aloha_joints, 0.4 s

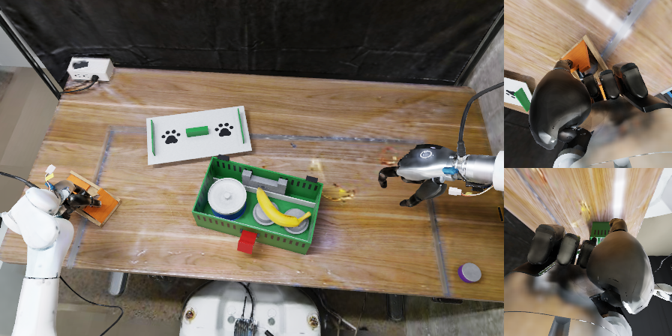R joints 23 -88 -84 -87 -4 61 24, 467 -327 250, -11 12 -99, -77 -64 0, 45, tips -31 -134 241, -29 -189 242, -7 -144 142, 13 -146 137, 32 -150 128. L joints 58 34 -10 -105 51 49 -66, 482 458 55, 1 -50 -86, 38 80 -46, 15, tips -31 155 229, -31 178 229, -12 153 144, 5 159 133, 24 162 123. Camera 111 -8 1038, 46 2 -89, 5 -100 0
[1.014, 0.596, -0.167, -1.838, 0.889, 0.849, -1.145, 0.16, -0.031, 0.155, 0.229, -0.031, 0.178, 0.229, -0.012, 0.153, 0.144, 0.005, 0.159, 0.133, 0.024, 0.162, 0.123, 0.410, -1.543, -1.468, -1.524, -0.078, 1.063, 0.413, 0.48, -0.031, -0.134, 0.241, -0.029, -0.189, 0.242, -0.007, -0.144, 0.142, 0.013, -0.146, 0.137, 0.032, -0.150, 0.128]

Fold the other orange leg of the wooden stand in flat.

[1.120, 0.577, -0.088, -1.926, 0.993, 0.888, -0.894, 0.31, -0.033, 0.151, 0.231, -0.033, 0.185, 0.232, -0.012, 0.153, 0.144, 0.005, 0.159, 0.133, 0.024, 0.162, 0.123, 0.410, -1.543, -1.468, -1.524, -0.078, 1.063, 0.413, 0.50, -0.031, -0.134, 0.241, -0.029, -0.189, 0.242, -0.007, -0.144, 0.142, 0.013, -0.146, 0.137, 0.032, -0.150, 0.128]
